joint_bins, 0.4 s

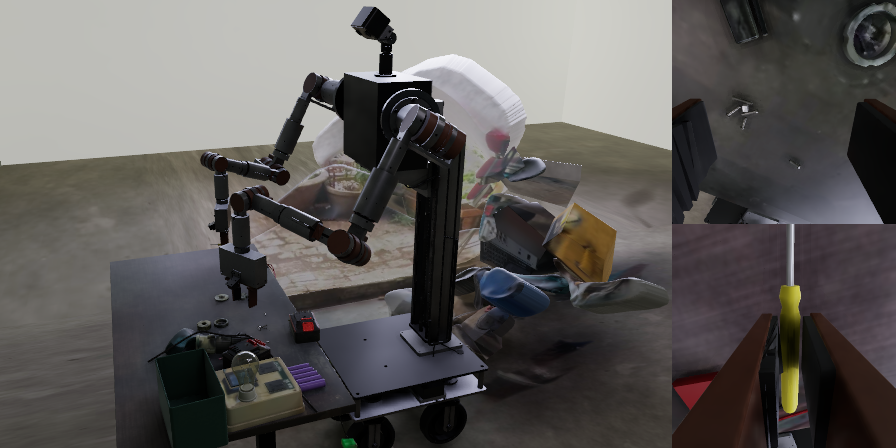R joints -65 84 82 -87 11 110 36, 580 -236 65, 1 0 -100, -25 -97 0, 9. L joints -121 -74 135 -91 -33 101 -87, 616 286 91, 0 0 -100, 51 -86 0, 56. Torso joints 581. Base. Camera 898 1813 873, -32 -88 -34, -94 34 0

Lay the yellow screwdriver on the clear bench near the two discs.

153 149 109 182 129 101 147 0 128 128 128 128 128 128 128 194 128 128 128 128
